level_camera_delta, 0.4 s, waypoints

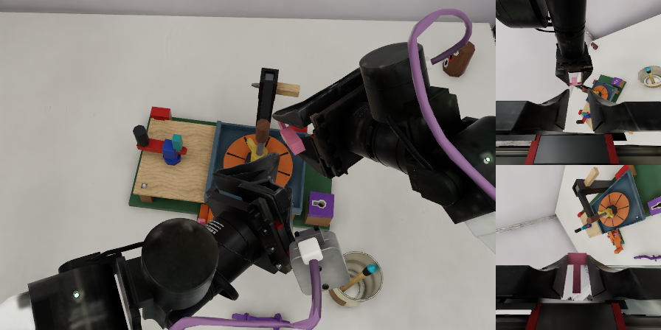R 79 545 323, -41 67 62, 43 74 -52, 41. L 56 503 234, 72 14 68, 38 74 -56, 41. Camera 863, 4 90 44, 100 -4 0

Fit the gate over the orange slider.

R512497480498507503459 L500500500500500500499
